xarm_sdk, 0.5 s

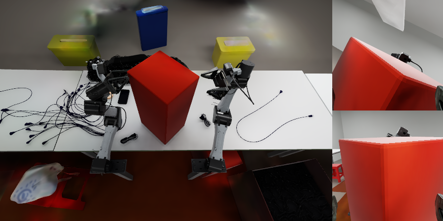R 287 -224 454, -13 98 13, 99 13 0, 97. L 307 141 479, 35 -88 33, -86 -16 48, 98. Camera -158 -21 970, 50 -2 -87, -1 -100 2
right.set_servo_cartesian([286.7, -223.5, 454.5, 1.3, -82.3, -83.6])
right.set_gripper_position(842)
left.set_servo_cartesian([307.2, 141.2, 479.1, 56.1, -54.3, 50.1])
left.set_gripper_position(844)

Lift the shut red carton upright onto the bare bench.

right.set_servo_cartesian([289.8, -225.4, 451.8, -6.1, -81.8, -76.3])
right.set_gripper_position(846)
left.set_servo_cartesian([308.4, 142.8, 481.0, 55.4, -53.7, 51.5])
left.set_gripper_position(849)
